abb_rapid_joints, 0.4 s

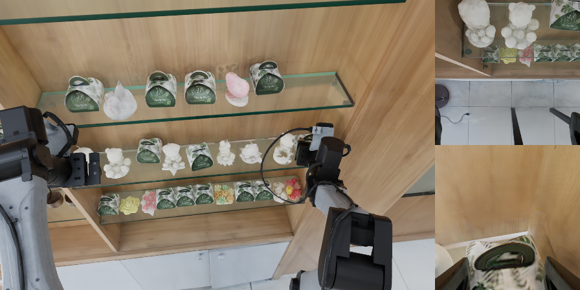R joints -18 83 39 24 -6 -3, 415 -346 66, 92 -19 -34, -20 -98 1, 56. L joints 14 76 97 -82 5 11, 278 282 203, 50 2 -87, 3 -100 -1, 98. Camera -118 1 761, 62 -7 -78, -11 -99 0
T_ROB_R: MoveAbsJ [-18.2,82.7,38.8,23.8,-6.4,-2.7], vmax, fine, tool0;
T_ROB_R: g_MoveTo 56.4;
T_ROB_L: MoveAbsJ [13.8,76.3,97.3,-81.7,5.4,11.1], vmax, fine, tool0;
T_ROB_L: g_MoveTo 98.2;

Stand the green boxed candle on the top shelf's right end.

T_ROB_R: MoveAbsJ [-17.6,85.3,41.1,25.6,-5.2,-1.9], vmax, fine, tool0;
T_ROB_R: g_MoveTo 56.8;
